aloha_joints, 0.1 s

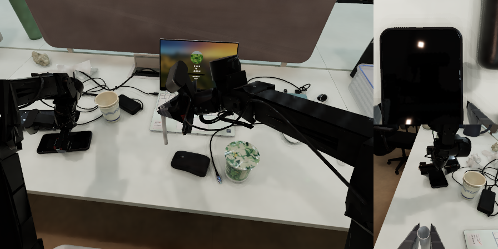R joints 34 111 89 -11 -50 -27, 363 87 217, 2 94 -35, 100 -3 -1, 11. L joints 10 125 93 -58 -21 -92, 391 438 13, -8 36 -93, 98 21 -1, 87. Camera -34 -14 619, 66 7 -75, 10 -99 0
[0.176, 2.173, 1.617, -1.014, -0.374, -1.599, 0.99, 0.599, 1.931, 1.548, -0.184, -0.879, -0.475, 0.12]

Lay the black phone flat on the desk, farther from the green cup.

[0.178, 2.176, 1.622, -1.017, -0.387, -1.598, 1.00, 0.599, 1.931, 1.548, -0.184, -0.880, -0.475, 0.00]
